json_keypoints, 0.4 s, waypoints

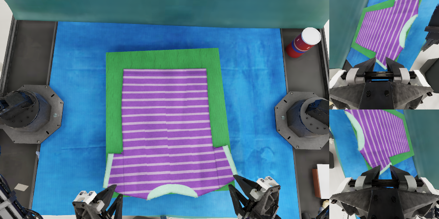R -206 -173 166, 61 48 -63, 78 -24 57, 27. L -237 142 176, 67 -38 -64, -74 -41 -53, 27. Camera -157 33 816, 23 -2 -97, 2 -100 2
{"right": {"points": [-279.4, -229.9, 242.1, -225.0, -167.0, 152.4, -188.0, -178.2, 179.5]}, "left": {"points": [-316.8, 187.2, 253.2, -254.3, 132.4, 163.4, -219.1, 151.7, 188.7]}}

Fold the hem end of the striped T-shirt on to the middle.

{"right": {"points": [-256.8, -199.1, 271.4, -207.7, -162.6, 165.4, -170.9, -186.5, 185.1]}, "left": {"points": [-283.0, 161.9, 274.7, -228.2, 134.7, 168.7, -197.6, 167.6, 187.2]}}
